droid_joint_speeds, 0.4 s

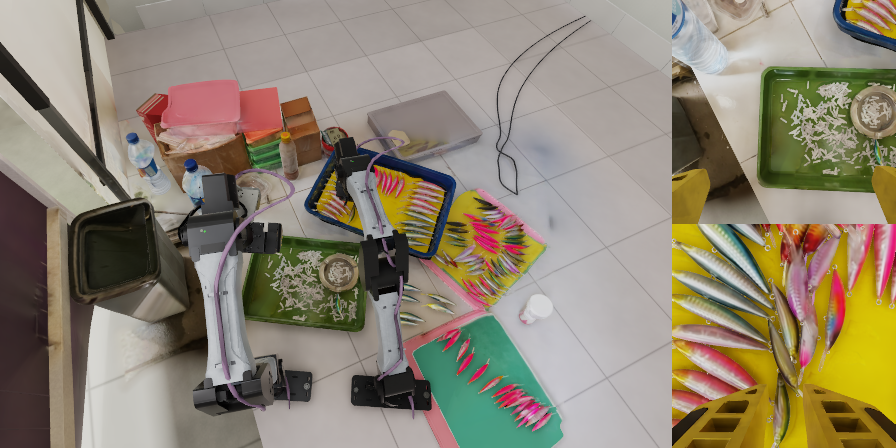R joints 16 136 131 -67 10 21, 519 -35 120, 34 -9 -94, -12 -99 6, 21. L joints 14 76 97 -84 5 12, 267 199 308, 45 2 -89, 1 -100 -1, 94. Camera -84 -6 994, 50 2 -87, 6 -100 1

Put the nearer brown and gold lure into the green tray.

[0.02, 0.00, -0.12, 0.19, 0.14, -0.34, 0.85, 0.00, 0.00, 0.00, 0.00, 0.00, 0.00, 0.00]
